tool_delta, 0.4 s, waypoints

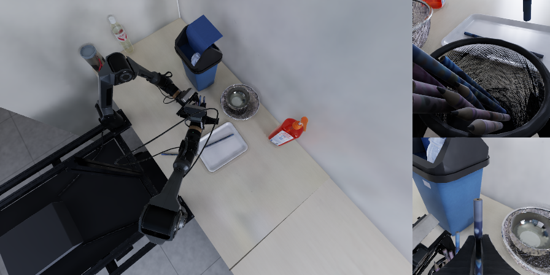R -14 668 323, 22 32 92, 97 -2 -23, 7. L -56 844 372, 72 41 -56, -61 0 -79, 86. Camera 911, 0 97 26, 100 0 0

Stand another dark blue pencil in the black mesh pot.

R510463536509514499493 L500500500500500500484
